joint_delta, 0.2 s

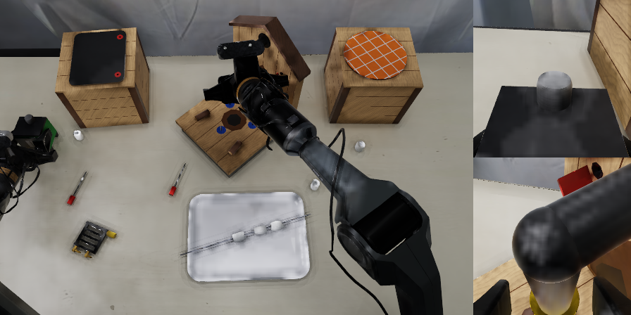R joints 35 125 -109 -24 37 38, 513 3 189, 72 16 -67, 22 -98 0, 47. L joints 38 125 -56 52 -51 -25, 460 483 65, 94 -6 -35, -5 -100 4, 64. Camera 4 6 852, 45 0 -89, 0 -100 -1

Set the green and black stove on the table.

R510453547498516512501 L504533482465451548490
